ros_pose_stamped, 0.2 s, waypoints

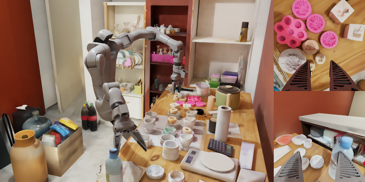R 178 -737 203, 52 -73 -44, -81 -58 0, 119. L 198 402 82, 0 -1 -100, -50 -86 1, 65. Base. Camera 478 -1609 821, -28 90 -34, 95 30 0
right_pose: {position: {x: 0.1775, y: -0.7369, z: 0.2026}, orientation: {x: 0.754, y: -0.388, z: 0.472, w: 0.242}}
right_gripper: {position: 0.1187}
left_pose: {position: {x: 0.1975, y: 0.4015, z: 0.0815}, orientation: {x: 0.966, y: -0.260, z: 0.002, w: 0.003}}
left_gripper: {position: 0.0647}
base: {forward: 0.0000, left: 0.0000, turn_left: 0.000}

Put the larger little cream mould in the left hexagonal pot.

right_pose: {position: {x: 0.1774, y: -0.7367, z: 0.2024}, orientation: {x: 0.755, y: -0.388, z: 0.469, w: 0.243}}
left_pose: {position: {x: 0.1877, y: 0.4009, z: 0.0477}, orientation: {x: 0.965, y: -0.263, z: 0.000, w: 0.002}}
base: {forward: -0.0006, left: 0.0003, turn_left: 0.000}
